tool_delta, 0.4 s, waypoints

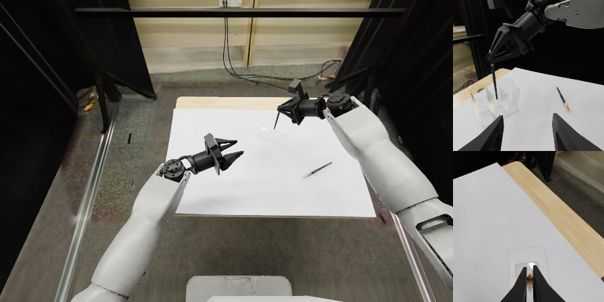R 202 634 552, -68 57 47, 57 0 82, 6. L 35 619 374, 91 3 42, 42 0 -91, 44. Camera 819, 0 86 51, 100 0 0

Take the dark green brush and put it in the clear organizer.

R461499527501500500494 L500500500500500500501
